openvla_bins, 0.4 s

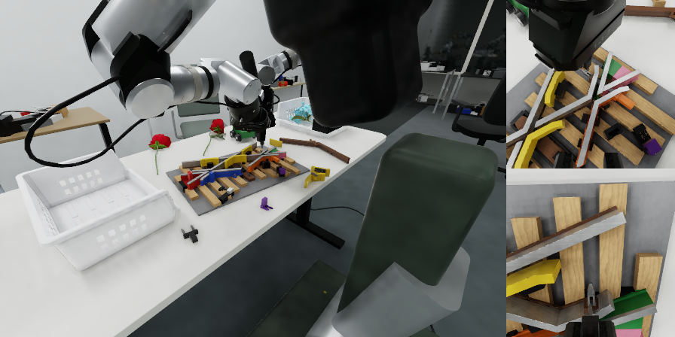R 35 -124 971, 1 88 47, 81 -28 51, 13. L 0 -133 798, 18 34 92, 96 12 -24, 23. Camera 447, 0 -88 -48

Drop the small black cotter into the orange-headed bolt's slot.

128 132 130 128 128 128 0 128 128 128 128 128 128 66
